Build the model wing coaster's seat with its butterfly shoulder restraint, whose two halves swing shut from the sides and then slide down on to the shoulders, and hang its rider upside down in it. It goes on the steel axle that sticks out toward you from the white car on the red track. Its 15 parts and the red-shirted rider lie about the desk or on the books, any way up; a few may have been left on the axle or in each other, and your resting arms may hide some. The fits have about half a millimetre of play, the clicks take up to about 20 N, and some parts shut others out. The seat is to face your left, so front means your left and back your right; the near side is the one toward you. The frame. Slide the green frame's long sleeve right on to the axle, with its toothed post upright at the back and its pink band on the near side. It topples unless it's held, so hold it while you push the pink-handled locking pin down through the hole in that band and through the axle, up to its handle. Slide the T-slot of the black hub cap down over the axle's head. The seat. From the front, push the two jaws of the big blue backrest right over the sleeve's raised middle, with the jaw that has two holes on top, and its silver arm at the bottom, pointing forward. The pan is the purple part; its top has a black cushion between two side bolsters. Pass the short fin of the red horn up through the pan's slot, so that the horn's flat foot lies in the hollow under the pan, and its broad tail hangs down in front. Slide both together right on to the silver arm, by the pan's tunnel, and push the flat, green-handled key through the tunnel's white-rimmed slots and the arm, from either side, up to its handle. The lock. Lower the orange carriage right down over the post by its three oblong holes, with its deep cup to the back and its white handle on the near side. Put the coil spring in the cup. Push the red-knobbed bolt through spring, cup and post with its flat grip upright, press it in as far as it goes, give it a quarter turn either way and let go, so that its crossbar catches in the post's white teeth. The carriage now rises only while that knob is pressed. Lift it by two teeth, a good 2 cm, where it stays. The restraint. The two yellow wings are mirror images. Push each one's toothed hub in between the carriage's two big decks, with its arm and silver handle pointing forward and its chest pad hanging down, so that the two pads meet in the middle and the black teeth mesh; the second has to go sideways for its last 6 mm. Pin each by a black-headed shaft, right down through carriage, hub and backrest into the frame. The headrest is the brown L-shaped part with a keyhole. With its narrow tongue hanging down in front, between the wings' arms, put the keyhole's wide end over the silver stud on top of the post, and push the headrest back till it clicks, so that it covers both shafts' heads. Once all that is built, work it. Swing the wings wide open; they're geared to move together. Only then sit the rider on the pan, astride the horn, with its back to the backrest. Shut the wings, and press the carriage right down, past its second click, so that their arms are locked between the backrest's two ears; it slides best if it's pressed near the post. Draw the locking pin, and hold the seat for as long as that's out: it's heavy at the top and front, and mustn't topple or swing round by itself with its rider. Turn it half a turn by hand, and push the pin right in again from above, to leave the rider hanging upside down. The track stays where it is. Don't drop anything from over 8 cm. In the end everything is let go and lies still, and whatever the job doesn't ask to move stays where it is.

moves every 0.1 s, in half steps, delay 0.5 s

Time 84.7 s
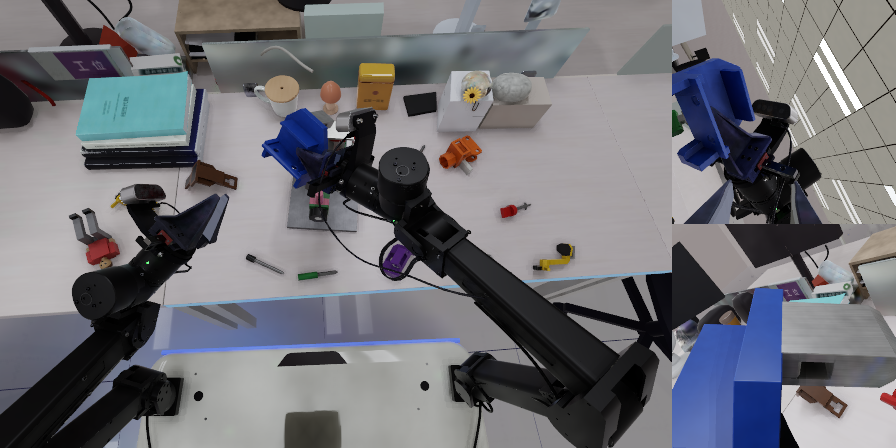C567 R487620326420510559552561560012 L464616302570461560491412453030

R497474480478502541490
R497476482478500541490
R495476482478500541490
R493474482480498543490
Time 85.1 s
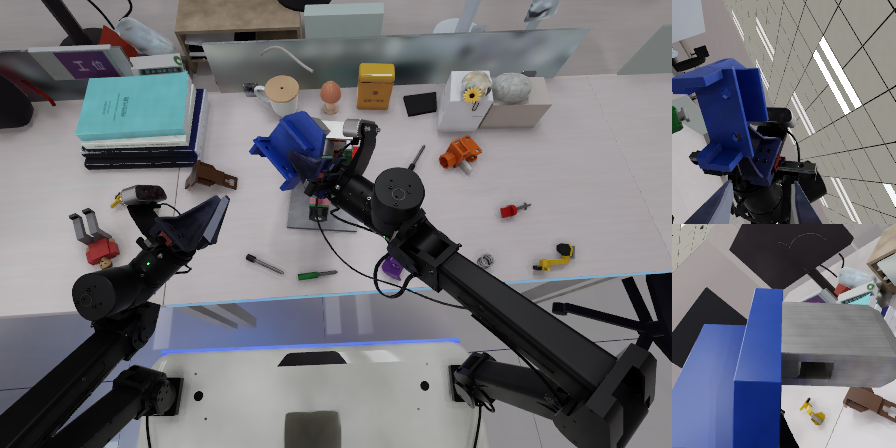C567 R484617321421499561536579549012 L464616301571461559490412454030

R495474482480496543490
R493476486478496541490
R491480488478494539490
R489484489478494539490
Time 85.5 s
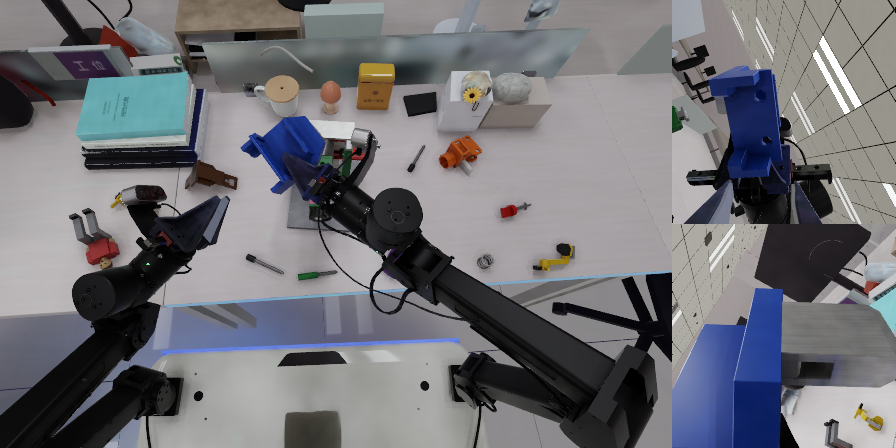C567 R483613318423488563516592537012 L464616301571461559490412454030

R489484489478492539490
R488484491478492539490
R488486491478490539490
R486486493478490539490
